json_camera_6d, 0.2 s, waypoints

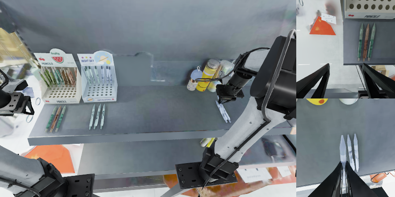R 353 13 677, -1 56 83, 100 4 -1, 9. L -475 52 522, -7 50 86, 99 -4 10, 69. Camera 565, 5 -63 -77
{"right": {"position": [0.353, 0.013, 0.677], "rotation": [0.038, -0.830, 0.556, 0.999, 0.039, -0.009], "gripper": 0.009}, "left": {"position": [-0.475, 0.052, 0.522], "rotation": [-0.082, -0.866, 0.493, 0.994, -0.039, 0.098], "gripper": 0.069}}

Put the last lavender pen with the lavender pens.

{"right": {"position": [0.354, 0.026, 0.689], "rotation": [-0.090, -0.809, 0.581, 0.996, -0.056, 0.075], "gripper": 0.000}, "left": {"position": [-0.475, 0.052, 0.523], "rotation": [-0.081, -0.867, 0.492, 0.995, -0.038, 0.098], "gripper": 0.070}}
